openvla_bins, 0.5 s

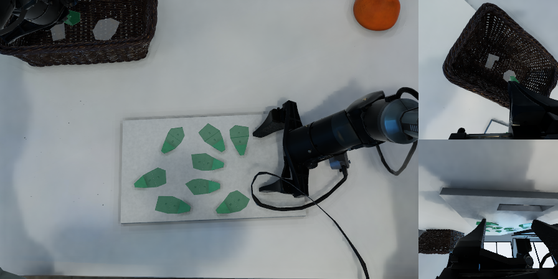R 97 35 857, -63 29 72, 7 94 -33, 95. L -260 -215 845, 4 -7 100, 78 -62 -8, 1. Camera 851, -3 -32 -95

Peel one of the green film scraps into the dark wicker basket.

128 128 128 128 128 128 242 129 128 128 128 128 128 0
